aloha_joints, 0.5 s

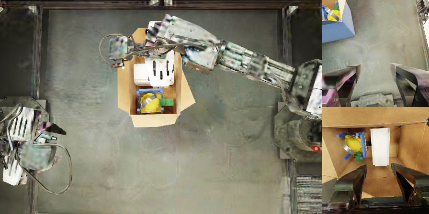R joints -21 25 -30 4 88 -22, 160 8 201, -3 11 -99, 100 3 -3, 49. L joints -12 -43 35 1 68 -2, -43 235 259, -8 -47 -88, -99 17 -1, 49. Camera -11 -10 848, 10 1 -99, 1 -100 -1
[-0.203, -0.745, 0.613, 0.012, 1.193, -0.032, 0.95, -0.369, 0.440, -0.520, 0.075, 1.538, -0.390, 0.95]

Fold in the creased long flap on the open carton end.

[-0.204, -0.745, 0.613, 0.012, 1.193, -0.032, 0.96, -0.456, 0.210, -0.350, 0.284, 1.494, -0.156, 0.95]
